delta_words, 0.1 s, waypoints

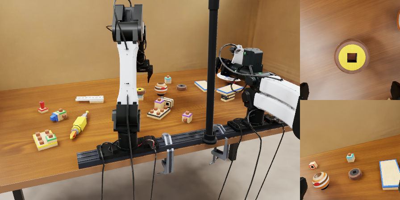R 301 327 1125, -44 4 90, 86 31 41, 95. L -55 410 1165, 1 97 24, 100 -1 1, 86. Camera 517, 0 40 92, 100 1 0

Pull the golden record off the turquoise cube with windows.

R right 0 L right 2 up 3 away 4 tipaway 1 close 1
